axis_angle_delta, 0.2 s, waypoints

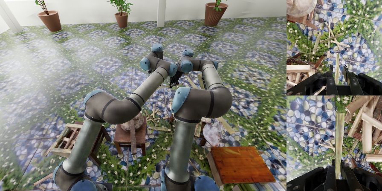R 732 -246 388, -5 29 -96, -99 -16 0, 14. L 716 -142 436, 1 -10 -99, 99 16 -1, 28. Camera -84 -8 1150, 69 0 -73, -3 -100 -3

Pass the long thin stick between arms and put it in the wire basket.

right position: 1.0 -7.2 0.3; gripper: 0.0
left position: -0.3 -0.2 -1.7; rotation: -0.84 0.25 -0.47 5.2; gripper: 2.8
